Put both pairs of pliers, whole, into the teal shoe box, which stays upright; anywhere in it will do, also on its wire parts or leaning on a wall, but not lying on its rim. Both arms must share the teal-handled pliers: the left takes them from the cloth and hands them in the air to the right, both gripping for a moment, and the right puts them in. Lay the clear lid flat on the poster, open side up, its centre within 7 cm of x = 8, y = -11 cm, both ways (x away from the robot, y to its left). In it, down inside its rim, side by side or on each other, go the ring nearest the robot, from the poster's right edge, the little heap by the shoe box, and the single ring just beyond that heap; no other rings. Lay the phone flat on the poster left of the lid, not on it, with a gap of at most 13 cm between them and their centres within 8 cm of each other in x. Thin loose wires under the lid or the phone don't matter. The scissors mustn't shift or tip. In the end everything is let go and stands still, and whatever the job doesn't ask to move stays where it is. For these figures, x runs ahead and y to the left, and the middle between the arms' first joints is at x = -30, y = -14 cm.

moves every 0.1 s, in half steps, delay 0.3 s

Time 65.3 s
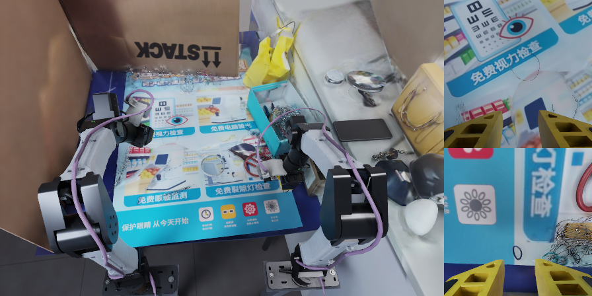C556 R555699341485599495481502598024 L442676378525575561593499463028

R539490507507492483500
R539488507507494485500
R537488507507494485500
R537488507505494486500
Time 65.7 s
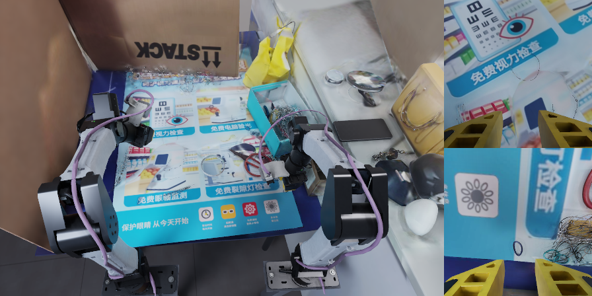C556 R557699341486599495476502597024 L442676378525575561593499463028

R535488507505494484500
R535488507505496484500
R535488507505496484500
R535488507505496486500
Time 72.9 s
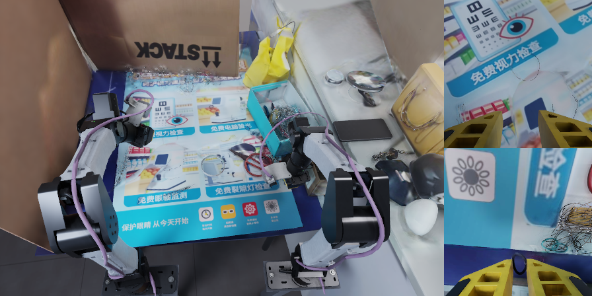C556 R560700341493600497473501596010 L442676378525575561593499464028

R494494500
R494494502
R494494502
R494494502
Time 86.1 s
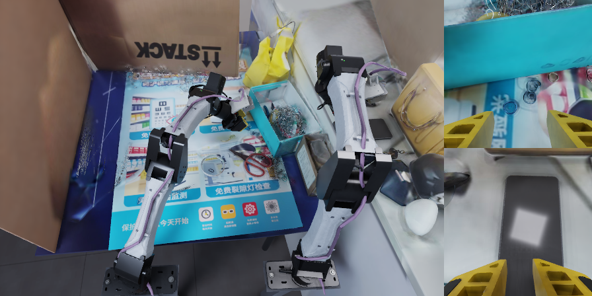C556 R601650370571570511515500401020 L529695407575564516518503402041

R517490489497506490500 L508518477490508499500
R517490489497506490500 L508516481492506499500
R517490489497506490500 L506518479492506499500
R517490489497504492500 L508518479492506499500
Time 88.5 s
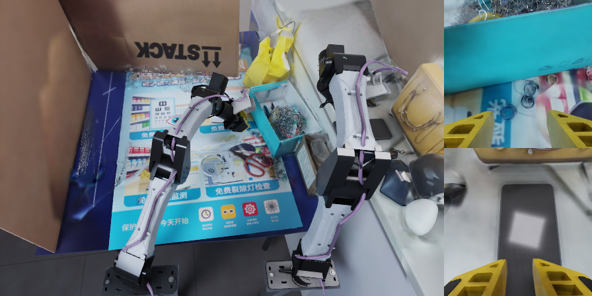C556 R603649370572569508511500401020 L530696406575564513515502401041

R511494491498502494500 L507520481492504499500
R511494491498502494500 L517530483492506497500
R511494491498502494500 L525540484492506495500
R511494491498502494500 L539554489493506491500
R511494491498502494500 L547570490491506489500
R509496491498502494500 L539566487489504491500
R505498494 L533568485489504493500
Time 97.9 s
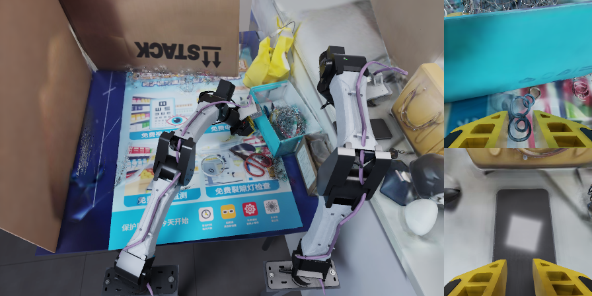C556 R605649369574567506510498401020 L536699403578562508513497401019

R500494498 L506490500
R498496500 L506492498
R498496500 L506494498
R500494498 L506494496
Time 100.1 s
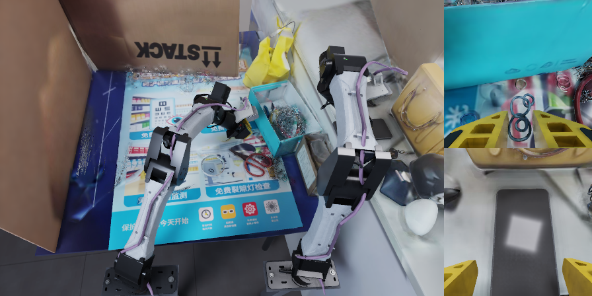C556 R605649369574567506510498401085 L531698394579561509516493402019

R498494500 L440494481508468501490
R500494500 L438498479508468501490
R500494500 L438496479508468501490
R500496500 L438494477506468502490
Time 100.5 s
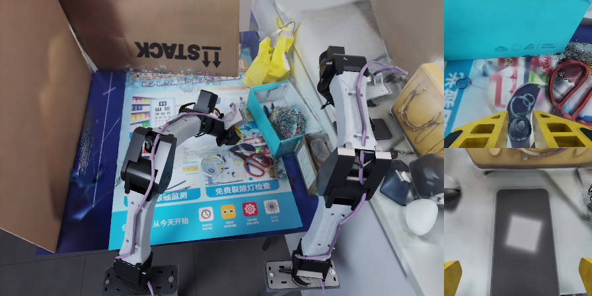C556 R605649369574567506510498401094 L521695387577560520528495404019

R500496500 L436494477506468502490
R498496500 L438506477504466502490
R500496500 L438520475504464502490
R500494500 L448538482502472504490
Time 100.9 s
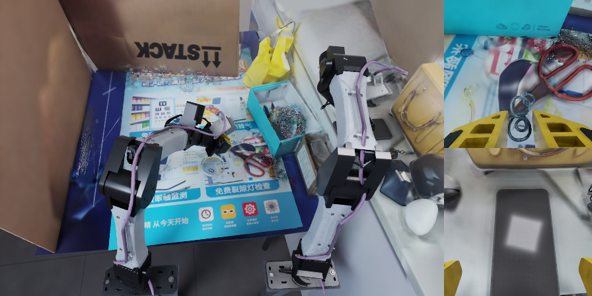C556 R605649369574567506510498401094 L511693379574560531541496409018

R498494500 L461548491502480504490
R498496500 L472546502504486504490
R500494500 L481534508504490502490
R498496500 L487532509504492502490
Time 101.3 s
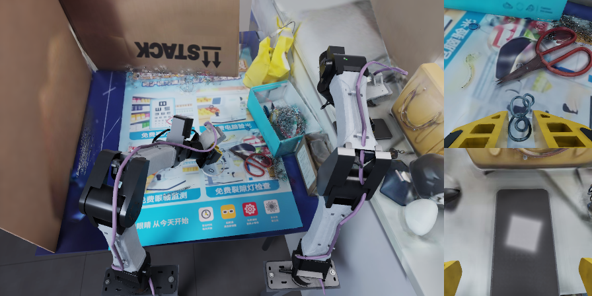C556 R605649369574567506510498401094 L502696372570560539551497414018

R500494500 L489532511504494502490
R500496500 L491538507500494504490
R498496500 L490544505498494504490
R498494500 L490548505496494504490
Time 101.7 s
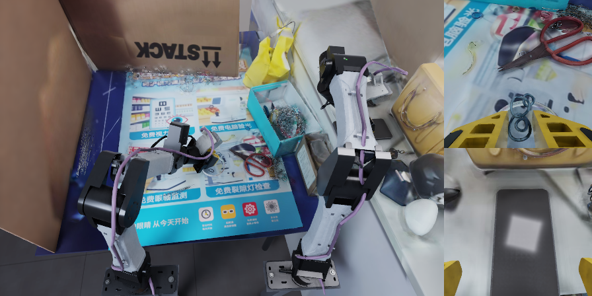C556 R605649369574567506510498401094 L501698371570558542552499415018

R500494500 L488552503494494504490
R498496500 L488556501494494504490
R500494500 L488554501494494504490
R498494500 L492548501494496504490
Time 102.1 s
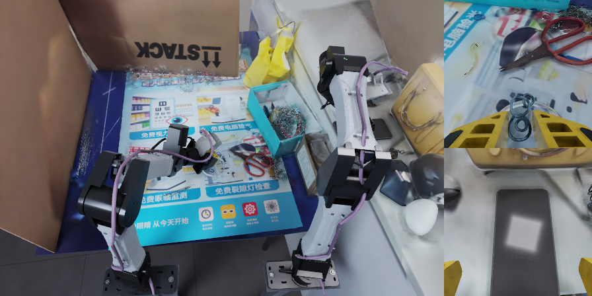C556 R605649369574567506510498401094 L500700371570557543552500415018

R498494500 L492542503494496504490
R500496500 L492538505494496504490
R500496500 L492538503492496505490
R498494500 L492540503492496505490
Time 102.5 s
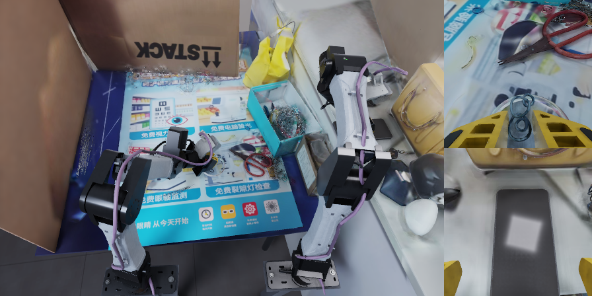C556 R605649369574567506510498401094 L500702371570557543553500415018

R498494500 L494540500492496505490
R500496500 L494540500492496505490
R498496500 L494540500492496505490
R498496500 L494540500492496505490
R500494500 L494540500492496505490
R500496500 L494534500492496505490
R500494500 L494520500496496504490
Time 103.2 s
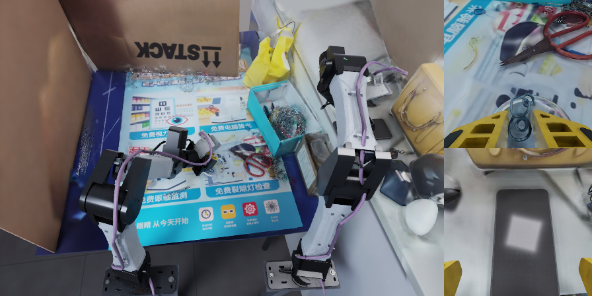C556 R605649369574567506510498401094 L500702371570557544553500415018

R500496500 L496506502
R498496500 L496502502
R498496500
R500494500
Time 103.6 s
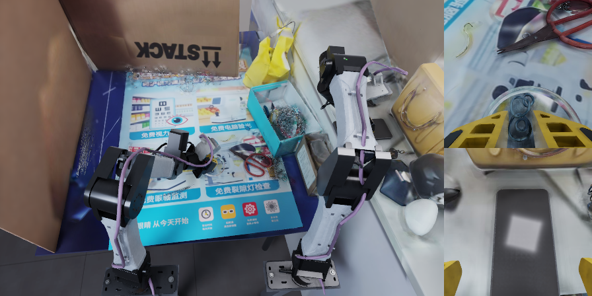C556 R605649369574567506510498401094 L499706371568560543554499416018

R500496500
R498496500
R498496500
R498494500
R500494500
R500494500 L500500502500500500514
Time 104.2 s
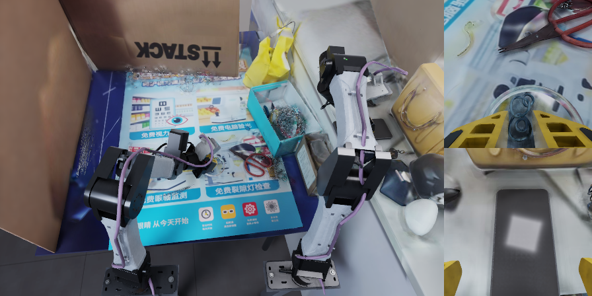C556 R605649369574567506510498401094 L499706371568560543554499416018

R498496500 L502500500500500500510
R498496500 L500500500500500500508
R500496500
R500494500
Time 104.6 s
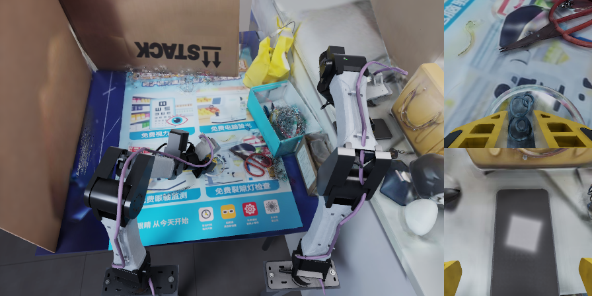C556 R605649369574567506510498401094 L499706371567560543554499416029

R498496500
R498496500 L500472502
R500496500 L500442506
R500494500 L512412523498502500500
R498496500 L526380546502502502500
R498496500 L541398565500504504500
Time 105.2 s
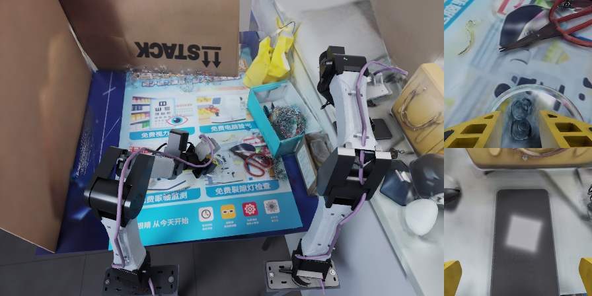C556 R605649369574567506510498401094 L498707370567561542554498416028

R500496500 L549440558495504508500
R498496500 L554486550487506511500
R498496500 L556522546479506516500
R498494500 L554530546479506516500
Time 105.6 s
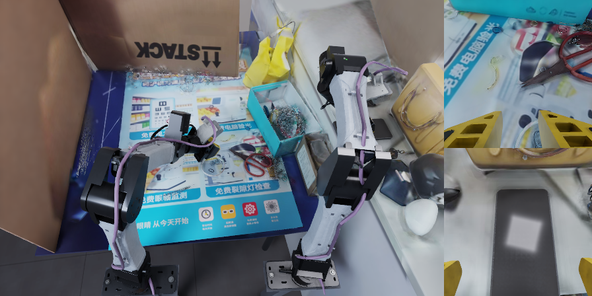C556 R605649369574567506510498401094 L503689382567558546554503416028

R500494500 L552516552483506515500
R500494500 L554506552487506513500
R498496500 L557504554489506513500
R498496500 L538510527489506513500
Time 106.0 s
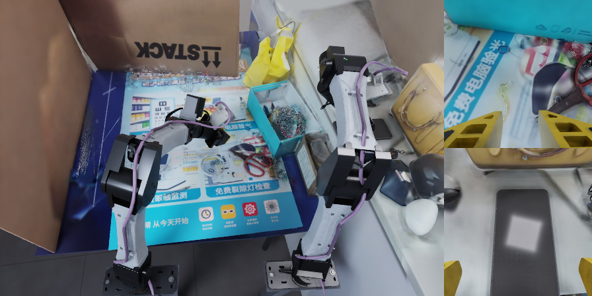C556 R605649369574567506510498401094 L511692393565565539552500415028

R500496500 L536520519489506513500
R500494500 L531526513487506513500
R498496500 L534524523491506511500
R498496500 L527520510493506509500
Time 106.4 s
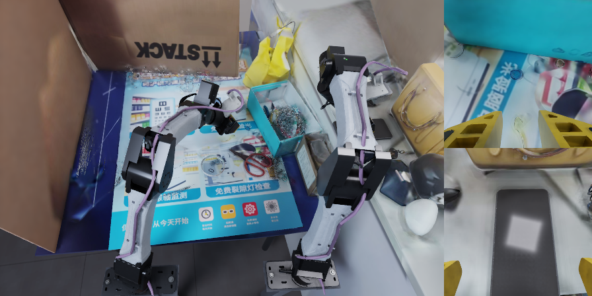C556 R605649369574567506510498401094 L518692402562569537551500414028

R500496500 L522522500493506509500
R500496500 L522518498493506509500
R498496500 L525514506497506506500
R498496500 L524516502497506506500
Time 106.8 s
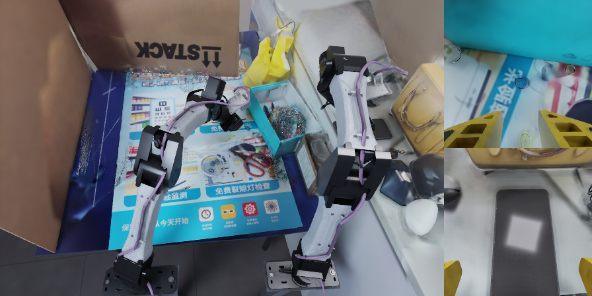C556 R605649369574567506510498401094 L521696406560572534550499414028

R500496500 L520518498495506506500
R500496500 L520516498497506506500
R498496500 L520514500496506504500
R498496500 L520514498496506504500
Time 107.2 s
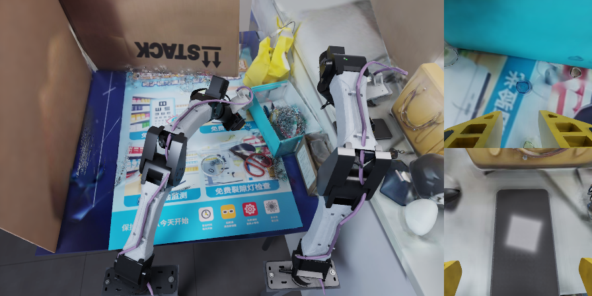C556 R605649369574567506510498401094 L524698409559574533550499413028

R500494500 L518510497496506504500
R498496500 L515508493496506504500
R498496500 L513504489498504504500
R498496500 L513502489
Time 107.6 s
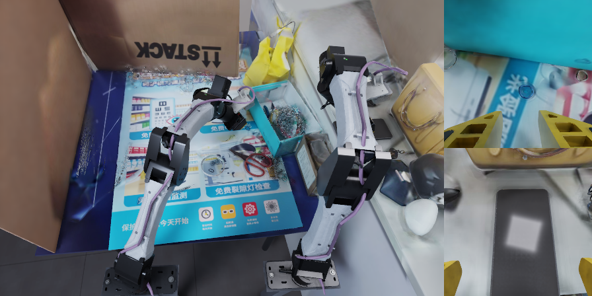C556 R605649369574567506510498401094 L525699410559574532549499413028

R500496500 L513502489
R500496500 L513502489
R498496500 L511502489
R498496500 L511502489
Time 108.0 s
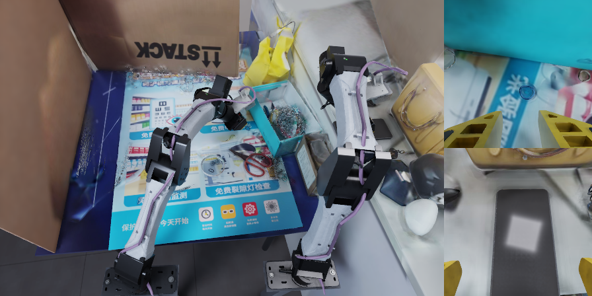C556 R605649369574567506510498401094 L525700410558575532549499413028

R498496500 L509502489
R500496500 L507502491
R500496500 L505502492
R498496500 L505502492
R500496500 L505502492
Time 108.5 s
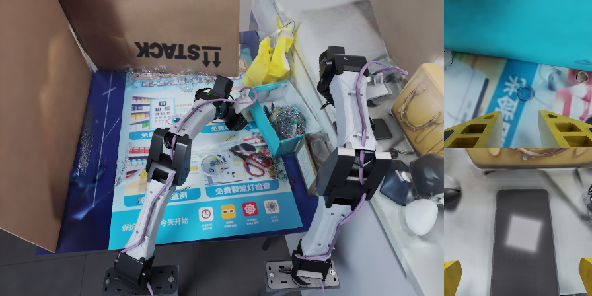C556 R605649369574567506510498401094 L526700410558575532549500413028

R498496500 L505502492
R500496500 L505502492
R500496500 L505502494
R500496500 L503502494
R500496500 L502502496
R500496500
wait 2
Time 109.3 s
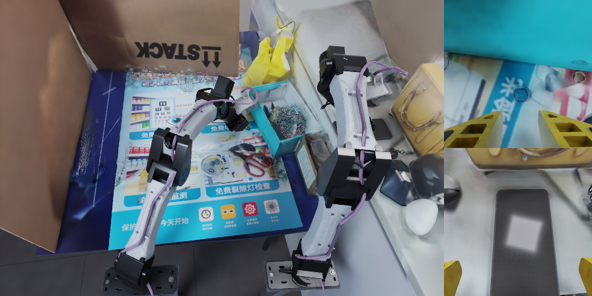C556 R605649369574567506510498401094 L527700409558575531548500412028

hold
hold
hold
hold
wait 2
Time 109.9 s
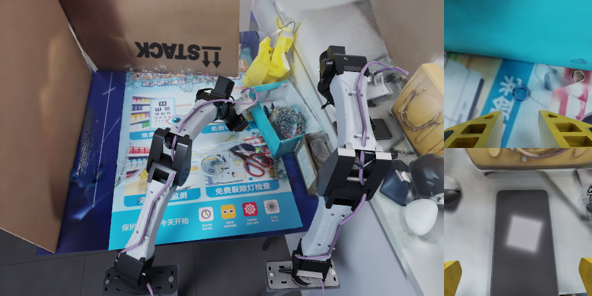C556 R605649368574566506510498401094 L527700409558576531548499412028

R508508499 L506508503500500498506
R516518499 L513520507500500498506
R528536498500502500500 L521536512
R536550499 L529550516
R527542506 L525538514
R521542510 L517532513
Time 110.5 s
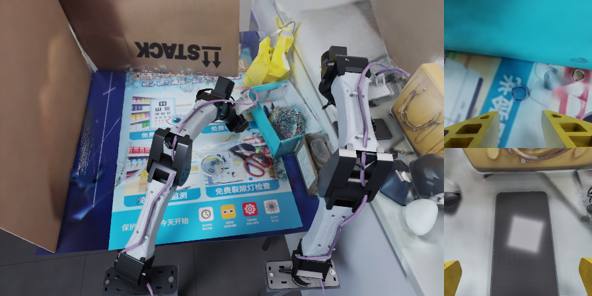C556 R607650368575566506509500400094 L527702409558576530547499412033

R515538513 L511520517
R513540507498498502500 L510512519506498496500
R511538507 L509520517504498496500
R505534508 L507522513
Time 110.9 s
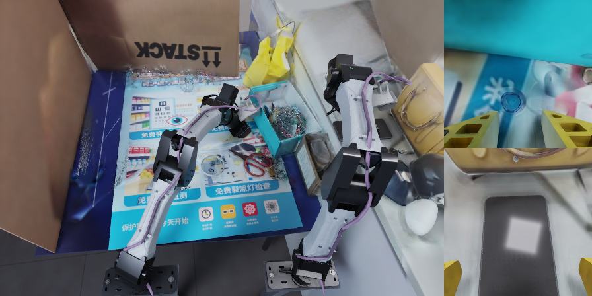C556 R611656367575566505508499400094 L530710409557577528546498411033

R502538506 L507520511
R500536504 L505526508
R500528504 L504528506
R500520504 L502526502
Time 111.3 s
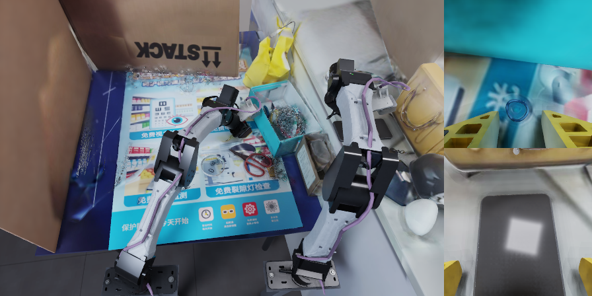C556 R613659368575565505507499400094 L531711411558576530546499411033

R498514502 L502526500
R498512500 L500520498
R498510498 L500514498
R496510498 L500510498
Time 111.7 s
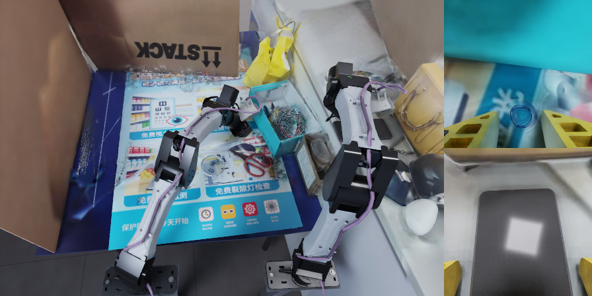C556 R613661368576565505507499400094 L531711412559575531546501411033

R496510498 L500512498
R496510498 L500512498
R496510498 L500512498
R496510498 L500512498
R496510498 L500512498
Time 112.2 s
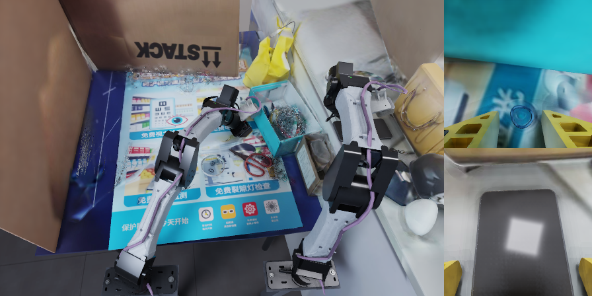C556 R613661368576565505507499400094 L531711412559575531546500411033

R496508498 L500512498
R498508500 L500512498
R498506500 L500512498
R498506500 L500512498
R498504500 L500512498
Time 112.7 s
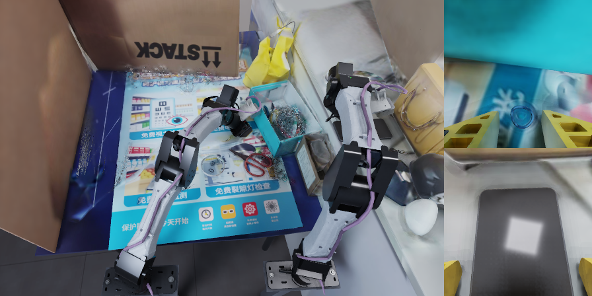C556 R613661368575566505508498400094 L531711412559575531546500411033

R500504500 L500512496
R500504500 L500510496
R500504500 L500510496
R498504500 L500510496
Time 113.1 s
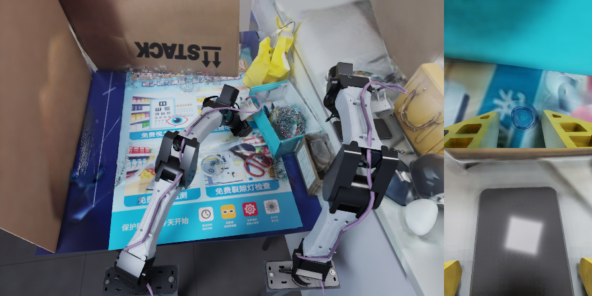C556 R613662368575566505508498400094 L531711412559575531547500412033

R498504500 L500512494
R500504500 L498512494
R500504500 L498512494
R498504500500500502460 L498508494498500502467
R496504498500500502460 L495506492498500502467
R496504498500500502460 L495506492496500502483
R496504500500500500460 L495506492498500502483
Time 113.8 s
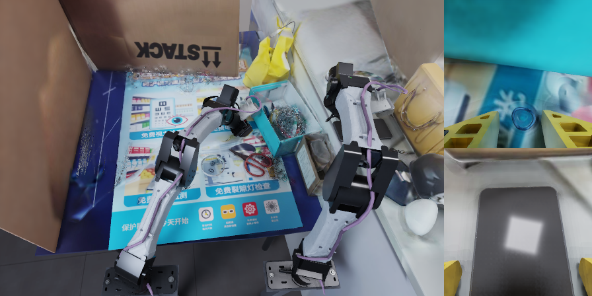C556 R613662368575566505508498400077 L531711412559575531547500412017

R496504500500500500460 L495506492498500502483
R496504500500500500460 L495508492
R492474501 L493476493
R490446501 L491444491
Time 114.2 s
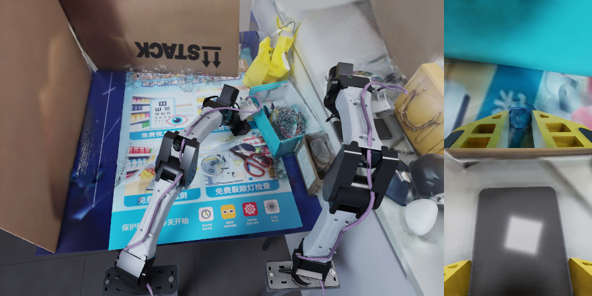C556 R613662368575566505508498400075 L531711412559575531547500412017

R480418502 L483416487
R476404504 L479386488
R478444500 L481396493
R482484495492502499490 L488404499508500497490
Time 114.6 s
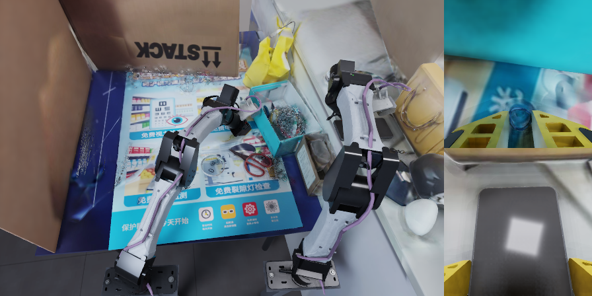C556 R612655368574567506509500400075 L531710411558577529547497412017

R491510493488504499490 L494412504512500495490
R498512500492504499490 L497418508514500495490
R499508508 L497424508514500495490
R499502510 L497422510514500495490
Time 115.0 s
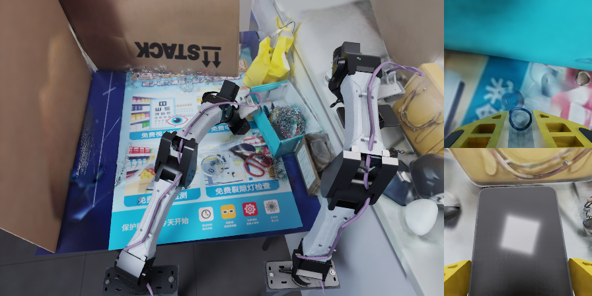C556 R610646367574567506509500400076 L530707408556579525547495412017

R499498512 L497422510514500495490
R499498512 L497422512516500495490
R499498514 L497424512515500493490
R499500514 L497426512516500495490
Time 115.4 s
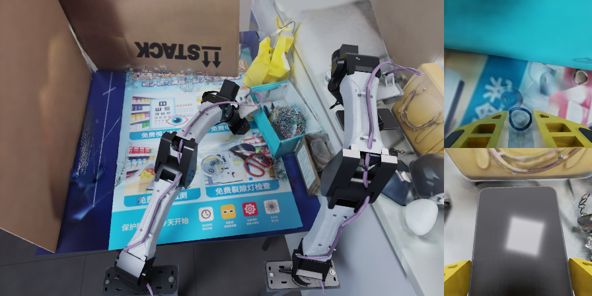C556 R609648366573568504509497400076 L530706408556579525547494412017

R499500514 L497426512516500495490
R499500514 L497426512516500495490
R499500514 L497426512516500495490
R499500514 L497426512515500493490
R499500514 L497430510514500495490
R499500514 L497446510512500495490
R499500510 L497468508508500497490
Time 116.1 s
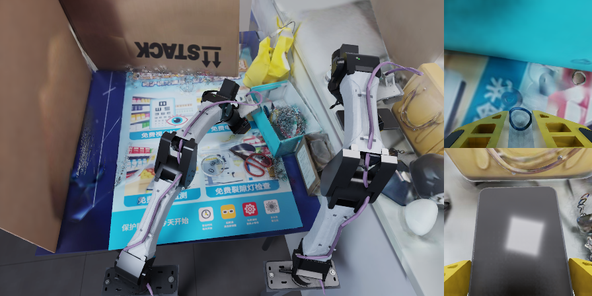C556 R609647366573568504509497400076 L530704408557578526547495412017

R498498506 L497478508506500498490
R500496502 L497480506506500498490
R502494500 L497480506506500498490
R504494500 L497480508506500498490
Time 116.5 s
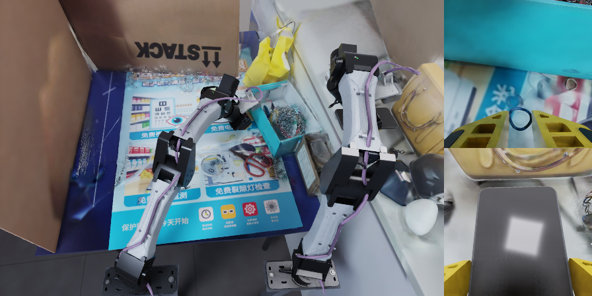C556 R609648368573568504508498400076 L530699409557577528547497412017

R504494500 L497480506
R504494500 L497480506506500498490
R504494500 L497480506506500498490
R504494500 L497480506
R504496500 L497480506506500498490
R504496500 L497480506
R502496500 L497480506
L497480506
